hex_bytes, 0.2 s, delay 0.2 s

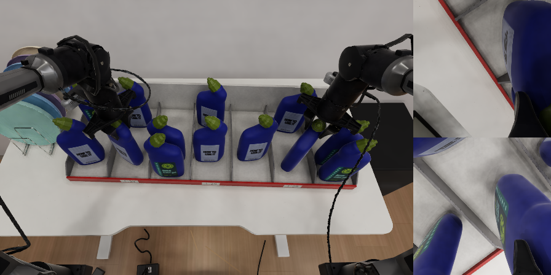R 281 518 333, 0 100 0, 76 0 -65, 34. L -213 517 327, -1 100 -2, 54 2 84, 34. Camera 725, 1 86 51, 100 -1 0

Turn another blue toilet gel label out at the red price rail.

7A97D37FE7FD80B3A0FFF7D179A80280B81AD0EFFF
